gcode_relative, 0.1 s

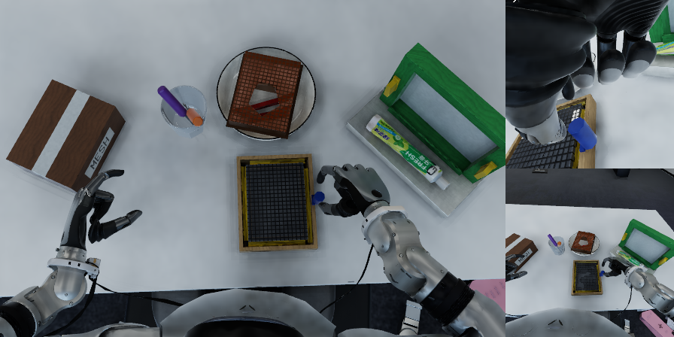R 249 -114 76, -5 64 -76, -100 -7 0, 32, tips 5 -70 137, 4 -116 136, 13 -74 87, 27 -78 83, 40 -81 75. L 224 196 125, 45 -85 -26, 89 44 11, 57, tips -9 61 136, -10 133 133, 5 79 82, 19 82 79, 34 82 75. Camera 61 -6 947, 25 1 -97, 4 -100 0

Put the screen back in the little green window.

T1 G91 G1 X0.0 Y-0.6 Z-5.9 A-0.2 B-0.1 C0.1 S36.5
T2 G91 G1 X0.0 Y0.0 Z0.0 A0.0 B0.0 C0.0 S59.7
